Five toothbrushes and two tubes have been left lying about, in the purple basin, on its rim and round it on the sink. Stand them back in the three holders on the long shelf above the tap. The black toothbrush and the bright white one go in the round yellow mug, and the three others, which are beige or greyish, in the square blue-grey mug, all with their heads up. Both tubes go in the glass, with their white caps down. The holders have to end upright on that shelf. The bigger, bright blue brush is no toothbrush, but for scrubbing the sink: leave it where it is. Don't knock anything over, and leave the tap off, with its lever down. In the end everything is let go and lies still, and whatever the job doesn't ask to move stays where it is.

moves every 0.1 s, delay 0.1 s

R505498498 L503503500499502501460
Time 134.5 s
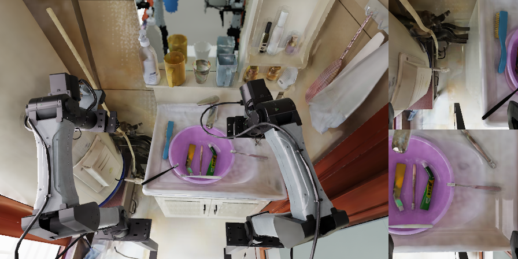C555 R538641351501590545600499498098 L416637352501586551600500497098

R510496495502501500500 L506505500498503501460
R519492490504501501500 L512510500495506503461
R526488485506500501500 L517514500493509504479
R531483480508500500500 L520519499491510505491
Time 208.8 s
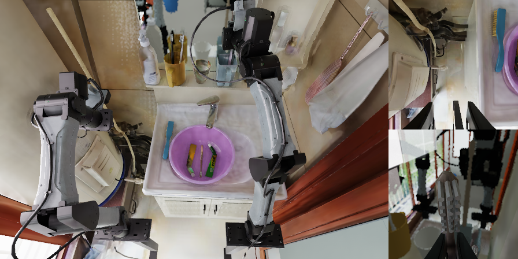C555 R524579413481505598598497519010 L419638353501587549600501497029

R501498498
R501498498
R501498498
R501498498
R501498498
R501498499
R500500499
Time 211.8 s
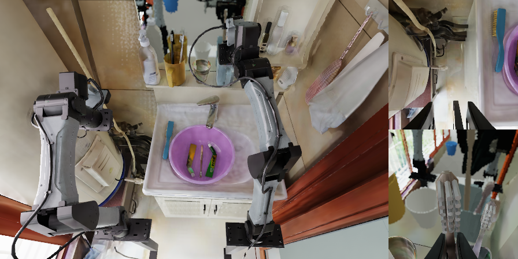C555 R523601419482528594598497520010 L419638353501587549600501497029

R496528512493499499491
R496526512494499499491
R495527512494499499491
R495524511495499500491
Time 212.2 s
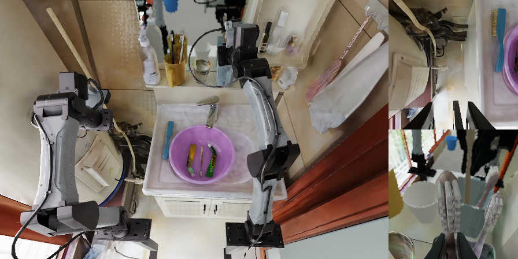C555 R523605420482532593598497520010 L419638353501587549600501497029

R496521509495499500491
R496521509495499500491
R496520509495499500491
R496520509495499500491
R496519509496499500491
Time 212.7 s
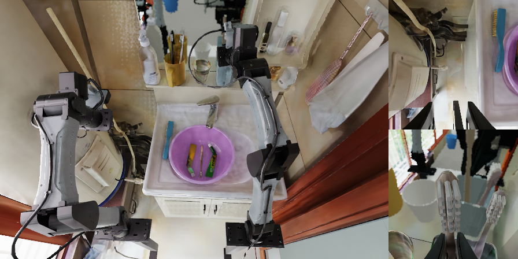C555 R522607421482533593598497520010 L419638353501587549600501497029

R496513507
R498505503
hold
hold
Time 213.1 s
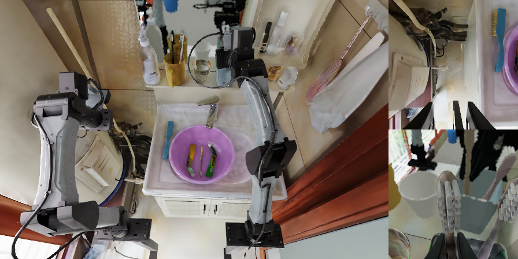C555 R522611422482536592598497521010 L419638353501587549600501497029

hold
hold
R500500500500501500523 L505503501500500500509
R500499500500501500523 L510506502499500500509
R501496495500501500516 L519513503
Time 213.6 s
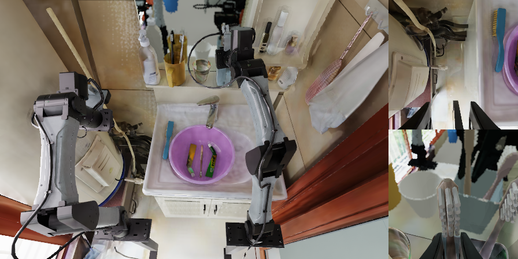C555 R522611423482536591598497521023 L420639353501588548600500497036

R503494491 L527517505499500500500
R504489483 L532521503498499499500
R505484476 L533521502498498499500
R506480472 L529518501
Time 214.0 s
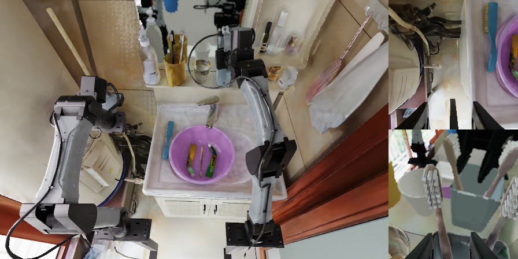C555 R522612422482537591598497521031 L427645355503589546600500494038

R508472465 L529518501499497499500
R510471460 L531520502500497500500
R510474458501501500500 L534522502499497500500
R508479467 L523517501499497500500
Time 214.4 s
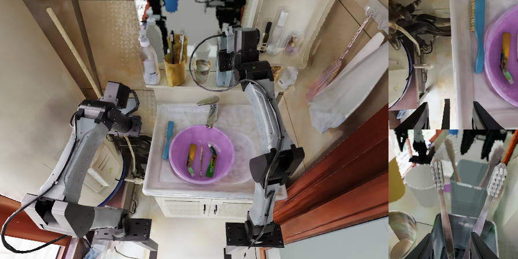C555 R523608414482538591598497521031 L440653356504590544600499493038

R512485466499502501500 L522519501499496500500
R516493462497503500500 L526523502499497500500
R519495455495503500500 L533527501
R517489464499503501500 L524522500497498501500
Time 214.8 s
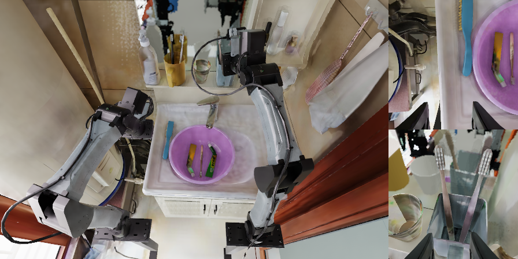C555 R526607404483542589598497521031 L449659357505590544600498493038

R519490464499503501500 L524521500498497501500
R521498462496504501500 L527522501
R524503459494504501500 L533528500499498500500
R518498468497503501500 L523523498
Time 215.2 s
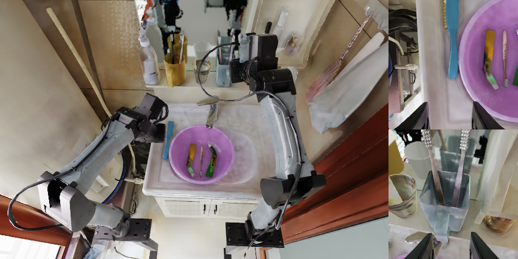C555 R532606394486547587599498517031 L458666357505590543600498493038

R517498467498503501500 L522523498498498501500
R518504464496503501500 L526523499
R522508459494504501500 L532529498
R517502467497503501500 L523524497
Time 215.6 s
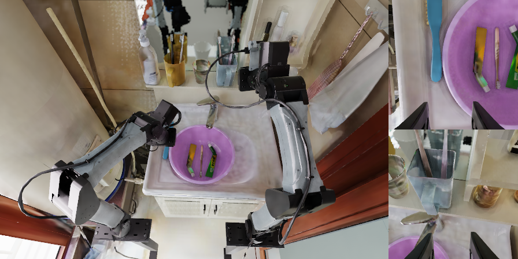C555 R539608385489552585599499513031 L467674357505591542600498493038

R516503467497503501500 L522523497
R517508465495503501500 L525524498500498500500
R521512461494504501500 L531530497
R515506469497502501500 L521526496
